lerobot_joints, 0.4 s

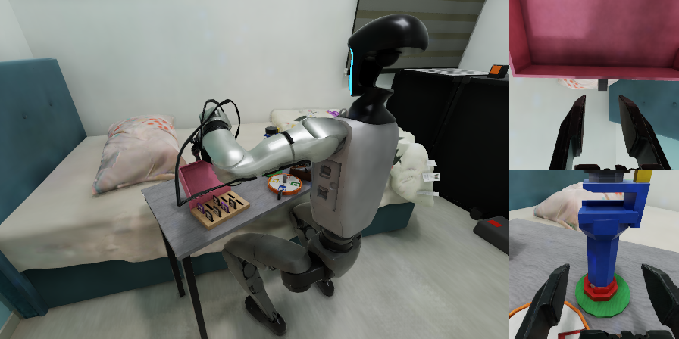R joints -38 -66 82 -22 45 -26 -43, 300 -59 187, 90 43 -4, 43 -90 0, 75. L joints -29 69 -2 -7 73 -56 -41, 350 265 269, 75 7 -66, -9 100 0, 34. Camera -272 501 563, 70 -51 -49, -59 -81 0
{"right_j1.pos": -38.3, "right_j2.pos": -66.2, "right_j3.pos": 82.5, "right_j4.pos": -21.8, "right_j5.pos": 45.1, "right_j6.pos": -25.6, "right_j7.pos": -43.4, "right_grip.pos": 95, "left_j1.pos": -29.5, "left_j2.pos": 69.0, "left_j3.pos": -2.3, "left_j4.pos": -6.8, "left_j5.pos": 72.9, "left_j6.pos": -55.6, "left_j7.pos": -41.3, "left_grip.pos": 43}

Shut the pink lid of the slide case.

{"right_j1.pos": -38.2, "right_j2.pos": -66.4, "right_j3.pos": 82.5, "right_j4.pos": -22.1, "right_j5.pos": 45.1, "right_j6.pos": -25.7, "right_j7.pos": -43.4, "right_grip.pos": 96, "left_j1.pos": -34.3, "left_j2.pos": 64.4, "left_j3.pos": -8.0, "left_j4.pos": -0.2, "left_j5.pos": 82.0, "left_j6.pos": -55.3, "left_j7.pos": -35.9, "left_grip.pos": 43}
